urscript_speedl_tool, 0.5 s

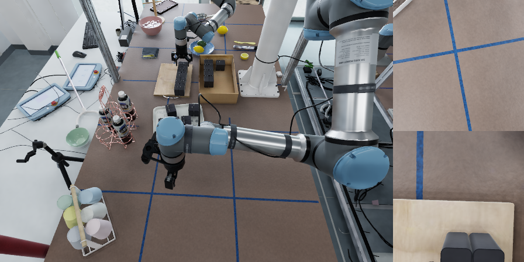R -102 946 1232, 0 100 -1, 100 0 -6, 80. L -83 753 322, -4 100 3, 24 -2 97, 88. Camera 1008, 0 82 57, 100 0 0

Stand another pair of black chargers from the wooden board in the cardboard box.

speedl(in_tool([0.000, 0.000, -0.001, 0.00, 0.00, 0.00]), a=5) # right
rq_move(19) # right
speedl(in_tool([0.000, 0.000, 0.000, 0.00, 0.00, 0.00]), a=5) # left
rq_move(0) # left
